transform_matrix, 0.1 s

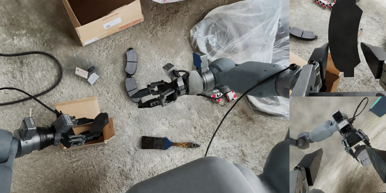R 340 -33 292, 0 98 17, 66 13 -74, 66. L 327 114 215, -6 -86 -51, -95 -11 29, 47. Camera 108 32 1445, 20 -8 -98, -36 -93 0
right matrix: 0.753 0.659 0.000 0.340 -0.115 0.131 0.985 -0.033 0.648 -0.741 0.174 0.292; gripper: 0.066
left matrix: 0.305 -0.951 -0.057 0.327 -0.497 -0.108 -0.861 0.114 0.812 0.291 -0.506 0.215; gripper: 0.047

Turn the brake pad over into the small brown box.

right matrix: 0.754 0.657 -0.001 0.340 -0.110 0.127 0.986 -0.034 0.648 -0.743 0.168 0.290; gripper: 0.068
left matrix: 0.208 -0.974 -0.084 0.332 -0.618 -0.065 -0.784 0.119 0.758 0.215 -0.615 0.206; gripper: 0.002
